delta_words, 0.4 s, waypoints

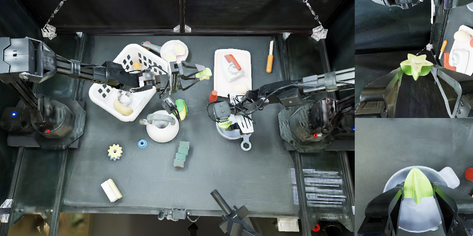R 167 864 272, -39 92 -10, -22 2 98, 40. L 68 713 394, 99 7 15, -7 100 -1, 45. Camera 925, -1 95 32, 100 1 0

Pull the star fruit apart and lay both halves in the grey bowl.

R right 5 down 23 near 3 tipaway 0 close 40 L right 0 tipaway 0 close 45
